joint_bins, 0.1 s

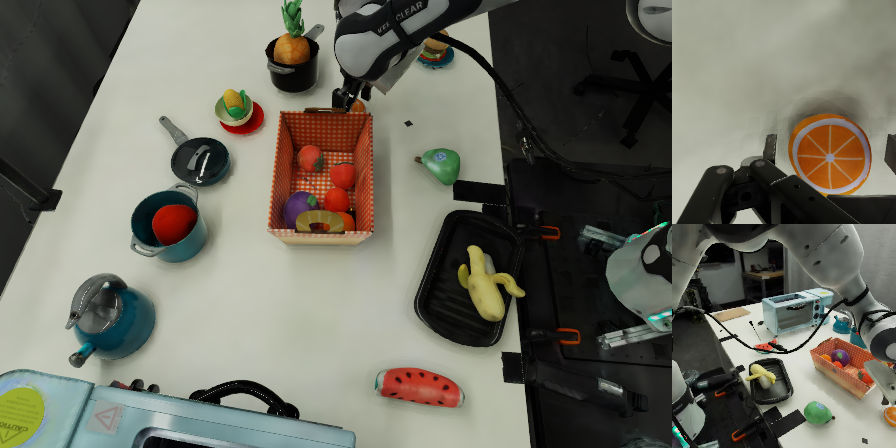R joints -21 39 -13 -103 13 140 -10, 548 -349 24, -1 1 -100, 50 86 1, 80. Camera 551 312 748, 2 -46 -89, -100 -8 2

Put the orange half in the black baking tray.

128 128 128 128 128 128 128 231
